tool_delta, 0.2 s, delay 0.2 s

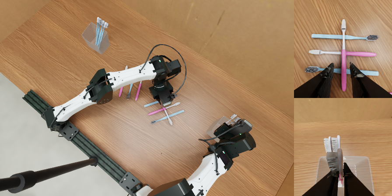R 378 815 84, 49 67 56, 75 1 -66, 5. L 89 899 223, 20 83 -51, -93 -1 -38, 35. Camera 946, 1 97 26, 100 -1 0

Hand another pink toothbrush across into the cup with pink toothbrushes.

R500500500500500500495 L495507519500500499499
